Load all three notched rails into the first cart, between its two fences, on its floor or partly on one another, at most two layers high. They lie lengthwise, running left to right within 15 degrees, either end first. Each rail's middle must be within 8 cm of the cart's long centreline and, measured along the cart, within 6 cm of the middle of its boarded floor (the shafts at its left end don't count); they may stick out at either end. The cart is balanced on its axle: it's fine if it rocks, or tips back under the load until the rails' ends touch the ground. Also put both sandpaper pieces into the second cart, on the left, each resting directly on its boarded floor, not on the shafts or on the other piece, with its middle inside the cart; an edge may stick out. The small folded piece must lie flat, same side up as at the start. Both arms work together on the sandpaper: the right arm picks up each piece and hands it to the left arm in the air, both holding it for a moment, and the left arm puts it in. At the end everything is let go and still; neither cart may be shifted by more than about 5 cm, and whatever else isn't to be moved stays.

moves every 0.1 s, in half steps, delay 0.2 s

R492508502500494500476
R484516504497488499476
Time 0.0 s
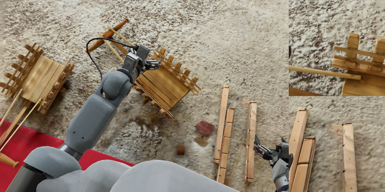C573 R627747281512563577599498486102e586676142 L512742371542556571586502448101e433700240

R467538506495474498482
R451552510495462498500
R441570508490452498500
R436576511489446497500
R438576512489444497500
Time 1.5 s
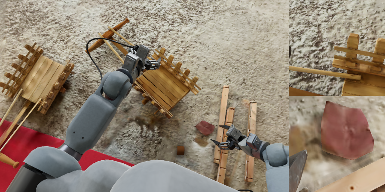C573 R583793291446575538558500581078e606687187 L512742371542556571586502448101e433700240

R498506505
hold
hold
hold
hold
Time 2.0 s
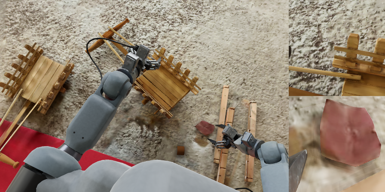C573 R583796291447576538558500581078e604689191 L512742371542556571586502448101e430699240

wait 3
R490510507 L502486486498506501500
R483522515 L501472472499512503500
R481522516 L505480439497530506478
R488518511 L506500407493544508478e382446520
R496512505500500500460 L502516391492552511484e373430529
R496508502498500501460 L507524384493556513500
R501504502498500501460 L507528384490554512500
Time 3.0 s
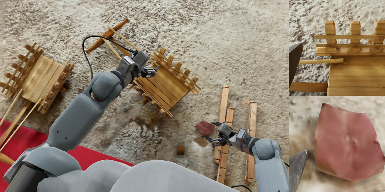C573 R579800295446575538558500581068e601691195 L513740354557562554567503425080e414691243

R500502500500500500460 L506530385490554512500
R500502500500500500460 L505528392492552511500e439434552
R500502500500502500460 L505528396494548510500e455442552
R502482499 L504520417495538507500
R500460500 L503518436495528507500
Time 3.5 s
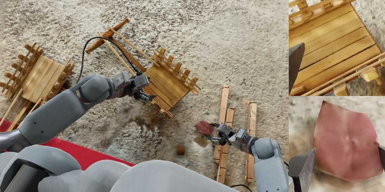C573 R579800295446575538558501582061e602690194 L514747325568571518525501403080e396676253

R500418500 L500510466497516504500
R497390499 L501504484499510503500
R495366503 L499502494
R489356506503496501490
R459364517503484501490
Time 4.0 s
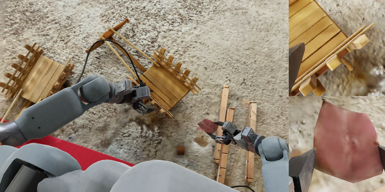C573 R580780294447576538559502581061e607686188 L515749316568573507510499401080e393671258

R431380529503474501490
R397416544503462501490
R381446553504454498490 Le494490510
R367476555503450501490 Le494488510
R375492554500452500490
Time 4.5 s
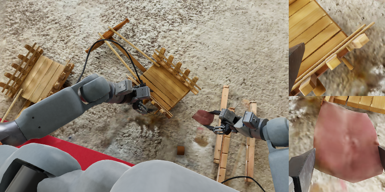C573 R561755302439576524537501593061e610683196 L515749316567574506510499401080e393671259

R382504550497454499490
R386504550500456500490e465484646
R413506540500466500490e475472621
R439508529498472496490
R465508516496484497490
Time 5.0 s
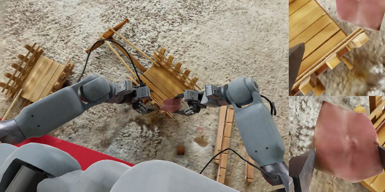C573 R530754315434575499497499600061e602685227 L515749316567574506510499401080e393670260

R480504510497492499490
R500506500e513482516
Re516484510 Le497492506
R506504499 Le497492506
hold
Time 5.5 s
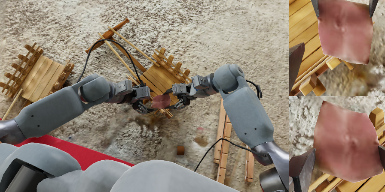C573 R525755317435575492489501599061e599681238 L515749316567574507510499401080e393670260

hold
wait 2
L513522503500504500500
L524542503500508500500
L526546502
L521538502
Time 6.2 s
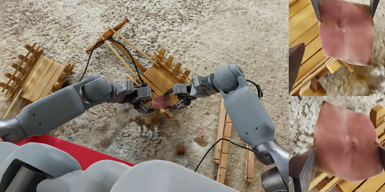C573 R525755317435575492489501599061e600680239 L518752316568573505507500400080e394671262

L514522502500500500460
L505514502500500500460
L499508503500500500460
L498506501500500500460
L497504499498500501460
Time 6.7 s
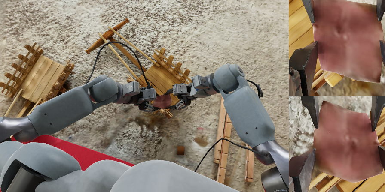C573 R525756317435576492489501599061e600680239 L521757317568573504506500400054e399675263

L497504499498500501460
L497504499
L497504499
L497504499
L497504499
L497504499
L497504499
L498504501
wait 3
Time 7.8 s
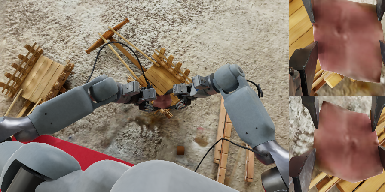C573 R525756317435576492489501599061e600680239 L521757317568573504506499400054e399676263

hold
R500498500500500500520
R500498500500500500520
R500498500500500500517
R504502500500502500506e520480508 L504494498
R521486501e534468509 L495494503502498499490
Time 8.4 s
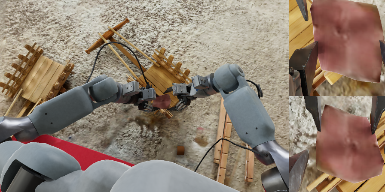C573 R524755317435575492489501599079e601679239 L520758317568574504507499400054e399675263

R541476501 L485494506502494499490
R551484485505482493476 L466494513500490500490
R551500464510464488476 L453494518499488498490
R544530450512454485483e522464520 L419494531502478499490
R530550444513450486500e515466524 L392494540502470499490
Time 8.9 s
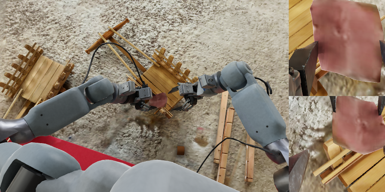C573 R533751313438577487476497597060e607674240 L514758320567573508513499401054e394671260

R524560438512450485500 L377496541500468500490
R526560442512450485500 L373494545500466500490
R520552442511448487500 L371496546500464500490
R518552443512448485500e503476523 L368498546501464502490
R520552442512450485500e507472523 L366498546499462503490
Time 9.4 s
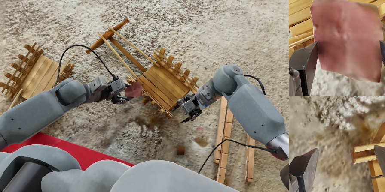C573 R539764299458586473434491575057e609669244 L484757331562573528542499409054e384660250

R522552442512448485500 L367496548500462500490
R521554440513448486500 L367496548500462500490
R515552438512448489500 L365498547500462500490
R515556434511448487500e497494508 L366496549501462502490
R515560434511450487500e497494511 L364496550501462502490
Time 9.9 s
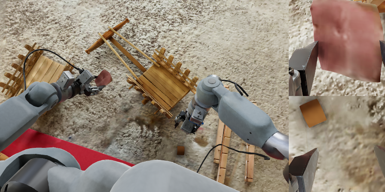C573 R545777285484594471407495535057e608667247 L450756343549573547570499428054e380652239

R512564444507464492500 L368496550500462500490
R505572453504478495500 L366496549500460500490
R505562466501490497500 L366494549500462500490
R501546477e483506511 L366494551500462500490
R503524494e490492521 L366494554503462501490
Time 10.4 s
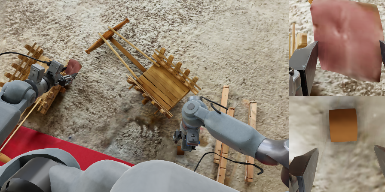C573 R547793273498597474400499507057e607668247 L417756355530574560590499456054e381654233

R509508500 L367494553503464501490
R507502505 L370516549500464500490
R504502503 L377532550502466499490
R504504503e498486517 L417578531502478499490
R504504503e497484520 L452614516500488500490
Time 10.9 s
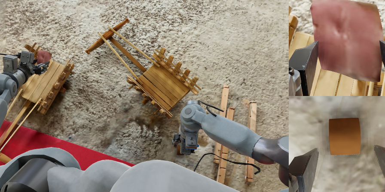C573 R547795272498597474400500507057e605668249 L384758368510573567599500486054e385661237

R507502505 L484618499497494499490
R505502502 L494596501
R503502501 L499562503
R504502503 L498538501
R504502503e497490513 L497514504
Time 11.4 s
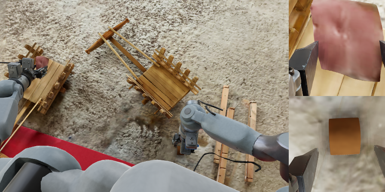C573 R547795272498597474400500507057e605666251 L379782369506574567600500492054e392672246

R504502503e497490513 L502504504
R505502504 L505498504
R503502501 L506498503
R503502501 L506498503
L505498504
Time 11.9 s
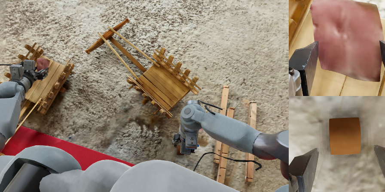C573 R547795272498597474400500507057e604665253 L378784369505574567600500492054e394674248

L505496504
L504498503
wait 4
R501512497 L503514501
R500522496 L503532501
R497524490 L499538498
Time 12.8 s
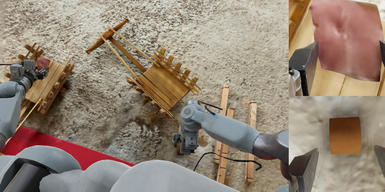C573 R548796273498597475400500507057e604665253 L378785370506573568600500491054e395675249

R494520489 L496530497
R496514493499500498460 L495516498500500500520
R496510493499500498460e491498509 L497508499500500500520
R495504494500500500460e495494512 L497504499500500500517
R499500498500500500468 L500500500500500500506
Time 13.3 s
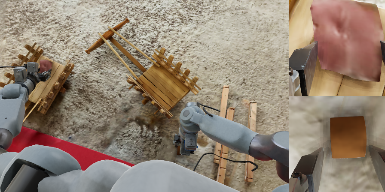C573 R547800271499597474400501508033e603667253 L378791370506573568600500491067e398678252

R499500498498500501468
R499500498498500501468
R497478499500508500490 L497478499
R497454499500516500490 L497456499
R490418512501530502490 L497414504
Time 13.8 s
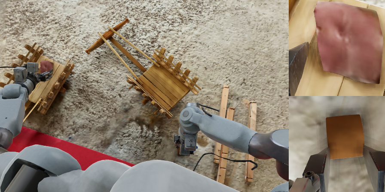C573 R548799271498597474401501510033e604664253 L379790369506574567600499491073e396676250

R483394524501542502490 L503384505
R474390545501550502490 L528368497504508498500
R464398557501552502490 L554368490505514497500
R461414568503554501490 L588398470506524495480
R462424574503554501490 L615420461510532493480
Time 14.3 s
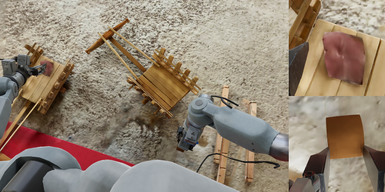C573 R544776278488596476412501548033e613657251 L381764367509573568599499488073e387665239

R459432577501554502490 L629454449509536491486
R459436582501554502490 L633474447509536491500
R456440586501554502490 L634484446511536490500e504498469
R458440585500554500490 L636490445510538488500e506502477
R458442585500556500490 L633492445508538489500
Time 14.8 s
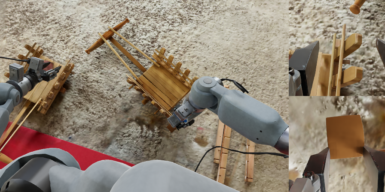C573 R535761295479597485443501582033e614655252 L409752358532566568592495462054e383656228

R456444586501554502490 L632490446511538490500
R464476570501542502490 L635492444510540488500
R471508553501532502490 L633494443508540489500
R484532522500518500490 L632488450511538490500
R493536504 L634486449511538490500e511526517
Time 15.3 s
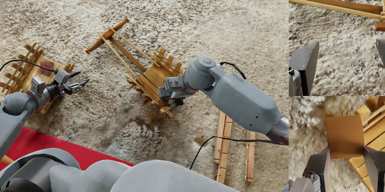C573 R525751316475597497487500599033e608656256 L446750342563555555570491429054e384658227

R496522497 L634488446510540488500
R497510495 L634486451511538487500
R496502497 L632488450510538488500
R496502497 L633488447510538488500
R495502496 L634488449511536490500
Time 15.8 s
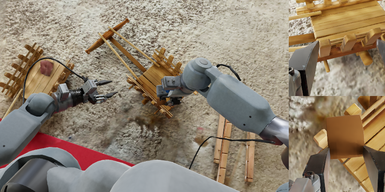C573 R525755317475597498490500599033e606659256 L476748330581545537544494410054e386664232

R495502496 L634490449509536491500
R496502497 L617498456508532489500
R496502497 L597508466509526491500
R495502496 L549530481503512496500
R495502496 L516534496
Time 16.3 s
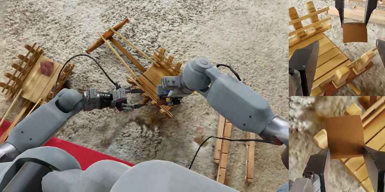C573 R525755317475597498490500599033e606659256 L510747317593535511512500401054e394675241

R496502497 L496528502
R496502497 L498510501
R495502496
R495502496
R496502497
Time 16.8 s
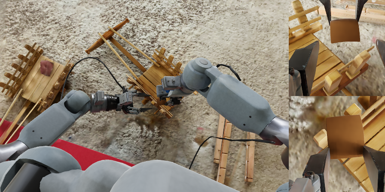C573 R525755317475597498490500599033e606659256 L512751316593534510511500401054e399680243

R496502497
R495502496
R495502496
R496502497
R496502497
R495500496
R495500496
R496502497
R496502497
R496502497
R496502497 L521512505500496500500
R496502497 L542524508500490500500
R496502497 L549522504500492500500
R496500497 L539516502
L522506507500498500460
L511504503500498500460
L504504500500500500460
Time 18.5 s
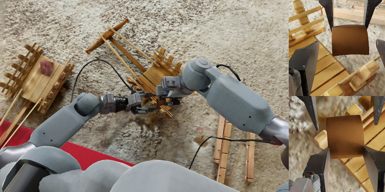C573 R525755317475597497490500599033e605659256 L521755318593534514515500401043e404684242

R495500496 L501502502500500500468
R495498496 L501502502500498500468
R495498496 L498502501500498500468
R495498496 L499502503
R495498496
R495498496
R495498496
R495500496
R496500497
R496500497
R496498497
R496498497
R496500497
R496500497
R496498497498500501520
R496498497498500501520
R496498497498498501518
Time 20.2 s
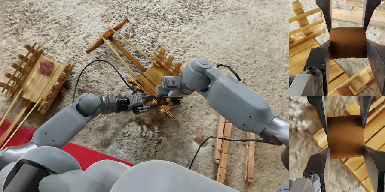C573 R525755317475597498490500599033e606659256 L522755317593534514515500401033e405685242

R500500504502500499505
R511478508 L496476497
R521456510 L488454499498498501490
R526416516505518502500 L446446512498486501490
R524390517508534503500 L404452523498476501490
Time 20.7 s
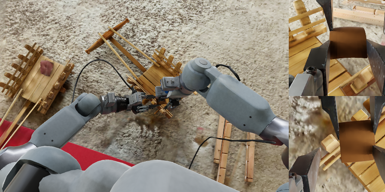C573 R524751315474596495489502599052e608656256 L520752318592535516517499401033e402682240

R522404509512544505500 L376478521497472504490
R522430500515550508500 L371490524496468505490
R578482485513566500484e566280502 L366502524495466503490
R621514469512582498484e577360449 L364504525495466503490
R642548452511588499488e583448403 L362510529496464505490
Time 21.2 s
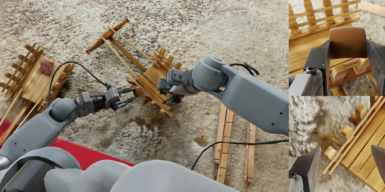C573 R523732316465593509518497598048e620640252 L490746326584537539543497410033e391669229

R642572436509584500500e580514376 L362510529496464505490
R622584426506572503500e563548373 L363510526496464505490
R590586426506558508500 L362508529496464505490
R582578446511554508500 L362508529496464505490
R589580445508556507500 L360510530496462505490
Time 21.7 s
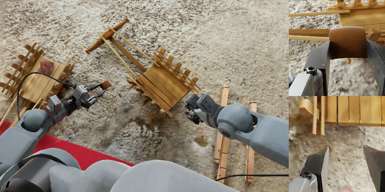C573 R551747304477590537574492567036e634635231 L455748334566542562570496428032e388661217

R589580445505558506500e508544419 L362510529495462503490
R591582446507558505500 L363510528495462503490
R597584448509556504500 L360508530496462505490e513508477
R601586443507556505500 L363508528496464505490e514512484
R604586444506556503500 L363506530496464505490
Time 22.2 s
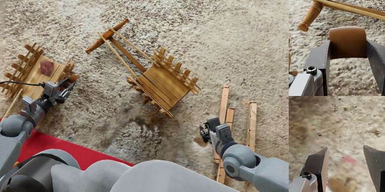C573 R571766291492585552598496521036e636647211 L420751341540547578590496456032e389659211

R605588446506556503500e481550445 L363504535496464505490
R583586473505540502500e476554467 L364506534496464502490
R568584496504526498500 L364506532496464502490
R540558520503510496500 L367522530497468504490
R529542521 L373536532497470504490
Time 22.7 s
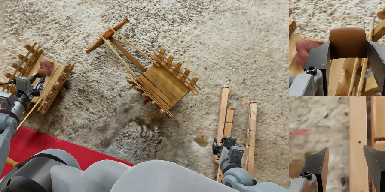C573 R590787283509582556598502481036e632658201 L384753349511552585599498488032e392664212

R519520515 L410580522496478502490e524558555
R514506506 L448614513498486501490e537572567
R512502501 L480618501499494498490
R512502501 L492604497
R512500501 L496568497
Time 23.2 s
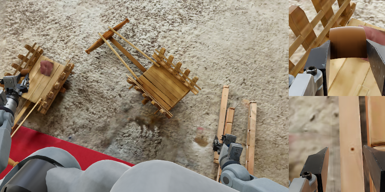C573 R592792285510582556598502480036e630662204 L365772354497553585600500504033e397675223

R510500502 L501544497
R510500502 L500520500
R510500502 L503506501
R510500502
R510500502 L504498503
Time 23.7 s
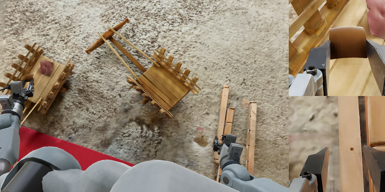C573 R592792285510582556598501480036e630662204 L364783353496553585600500505033e401681231

R510500502 L505500502
R507500501 L505500502
R504500500 L504498503
L504498503
L505498502
L505498502
L504498503
L505500502
L505498502
R500502504500504500500 L504516503
R498504510 L504532503
R496514518 L504536500
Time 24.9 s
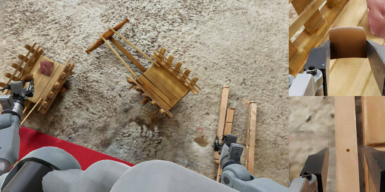C573 R594792285512582556598500479036e629663204 L364783354496553585600500505033e401681232

R498524519 L503530496
R502526517 L502518499500500500515
R503526514 L503510501500500500515
R501518511500502500464 L504502503500500500513
R498510505500502500464 L505500502
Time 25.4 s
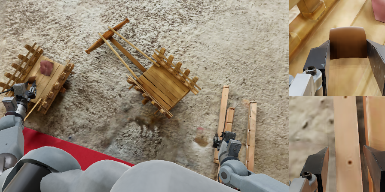C573 R594797290512582556598500478036e627666207 L364789353496553585600500505042e404684237

R496504502498500501476 L505498502
R496504502498500501477 L504498500
R496504500498500501476 L504476498
R496504500 L503454501
R496484502 L504416495
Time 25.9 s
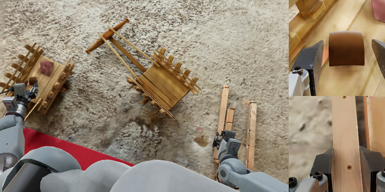C573 R594798290513582556597500478024e627666207 L364789353495554584600500506046e402682234

R496466502 L507386492
R497426504 L510372479
R494400505e533452460 L515370472
R488376511e533444451 L515390472
R480364513 L515410477
